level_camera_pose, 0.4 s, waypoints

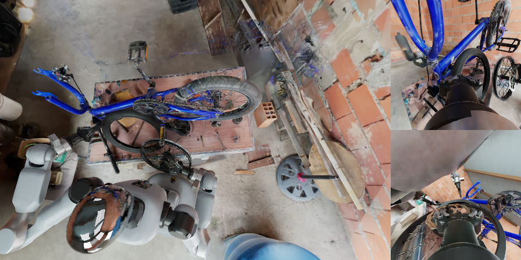R -197 1044 125, -91 -15 39, 35 -78 51, 90. L -521 959 310, 65 42 63, 70 0 -71, 0. Camera 1269, -1 96 28, 100 1 0
R451761281409485539535422551090 L370740327565542563570500429000

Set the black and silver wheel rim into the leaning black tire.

R438759286406484532531421553072 L370740329565542563570500428000
